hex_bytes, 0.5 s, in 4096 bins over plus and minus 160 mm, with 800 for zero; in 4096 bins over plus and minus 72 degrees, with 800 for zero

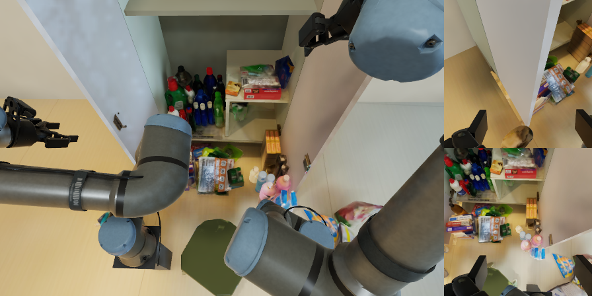R 205 305 414, -1 88 47, 100 1 0, 88. L -512 624 460, 37 74 56, 83 0 -55, 88. Camera 1474, -2 85 53, 100 2 0

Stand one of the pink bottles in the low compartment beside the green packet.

800800800800800800000839D70B6C5749D49DF000
